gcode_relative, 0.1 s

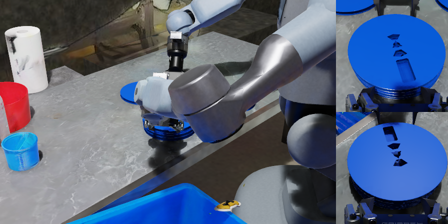R 403 -265 36, 0 64 -77, 100 0 0, 71. L 403 -91 38, 0 -65 -76, -100 0 0, 72. Camera 251 1018 742, 11 -86 -50, -99 -13 0

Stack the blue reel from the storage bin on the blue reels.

T1 G91 G1 X-0.2 Y-1.7 Z-0.7 A0.0 B0.0 C0.0 S70.2
T2 G91 G1 X-0.1 Y1.1 Z-1.1 A0.0 B0.0 C0.0 S70.4
